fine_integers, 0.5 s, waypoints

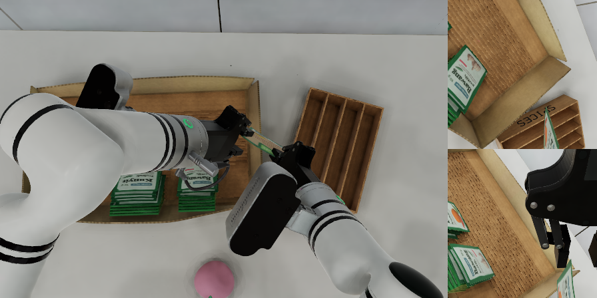R 441 -58 194, 57 23 -79, 77 -48 42, 2. L 453 -1 240, 22 -42 -88, 77 -48 42, 25. Camera 306 -3 863, 21 3 -98, 2 -100 -3
44103,-5758,19368,24157,15312,9669,177,45265,-87,24031,23491,12176,23,2513

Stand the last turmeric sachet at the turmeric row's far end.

44099,-5754,19363,24161,15312,9673,0,46311,-1910,19715,23512,12163,-22,1169
